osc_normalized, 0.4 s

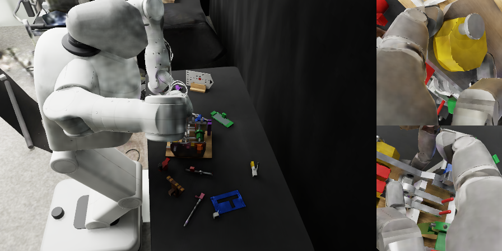R 321 53 182, -2 90 -43, 26 42 87, 48, tips -51 -67 200, -48 -125 200, -24 -78 97, -5 -82 91, 16 -87 80. L 315 109 77, -13 -38 -91, 99 -13 -9, 46, tips -50 67 199, -47 122 199, -25 77 99, -5 79 94, 14 83 85. Camera 259 -829 1058, 8 68 -73, 99 -12 0

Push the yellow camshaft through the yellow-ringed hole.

[0.000, 0.000, 0.000, 0.000, 0.000, 0.000, -0.07, 0.000, 0.000, 0.000, 0.000, 0.000, 0.000, 0.000, 0.000, 0.000, 0.000, 0.000, 0.000, 0.000, 0.000, 0.000, 0.007, 0.029, 0.006, -0.002, 0.000, -0.003, -0.05, 0.000, 0.000, 0.000, 0.000, 0.000, 0.000, 0.000, 0.000, 0.000, 0.000, 0.000, 0.000, 0.000, 0.000, 0.000]
